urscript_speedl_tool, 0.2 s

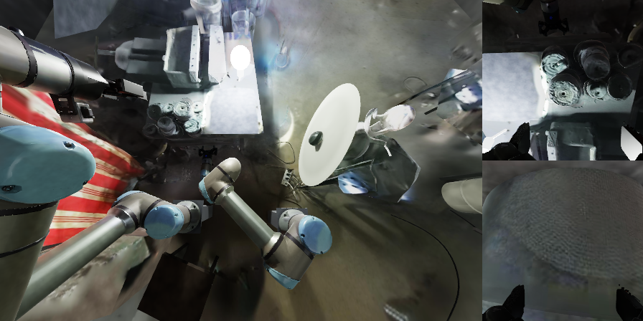R -275 1044 459, -8 37 92, -100 0 -9, 87. L -335 330 308, 2 87 49, -100 1 2, 88. Camera 1216, 0 95 30, 100 0 0

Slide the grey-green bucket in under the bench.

speedl(in_tool([0.014, -0.008, -0.087, 0.00, 0.10, 0.01]), a=5) # right
rq_move(1) # right
speedl(in_tool([0.000, 0.000, 0.000, 0.00, 0.00, 0.00]), a=5) # left
rq_move(0) # left
